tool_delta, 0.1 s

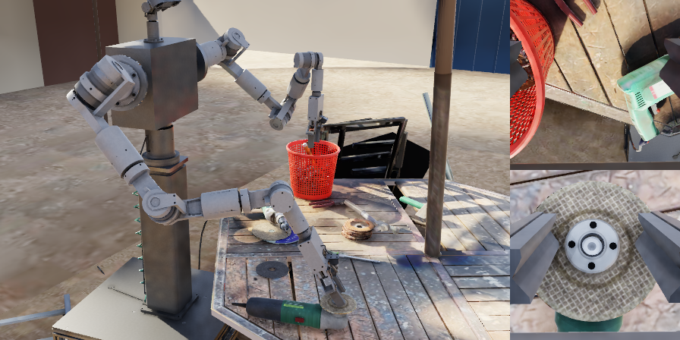R 236 838 1282, 49 87 -9, -18 0 -98, 49. L 242 661 2120, -2 100 -3, -36 -3 -93, 74. Camera 948, 0 34 94, 100 0 0

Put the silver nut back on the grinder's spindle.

R504501487500500500525 L500500500500500500500
